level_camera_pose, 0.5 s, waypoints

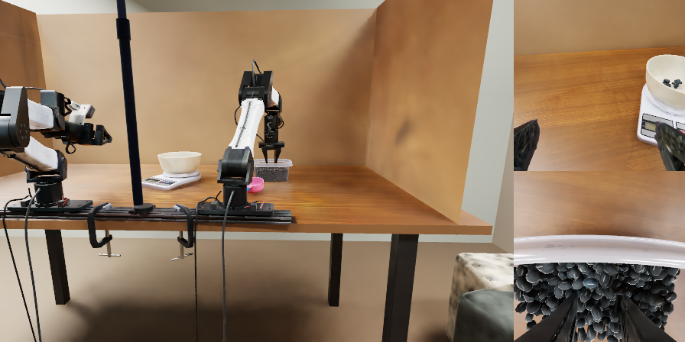R 56 226 1228, 1 100 1, 100 -1 5, 26. L -547 105 1054, 23 27 94, 97 0 -23, 95. Camera 290, 0 20 98, 100 0 0
R514556557501600501600499505026 L363526514523527594597500477095

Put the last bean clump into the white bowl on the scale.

R515564557501600501600499505026 L363526514523527594597500477096
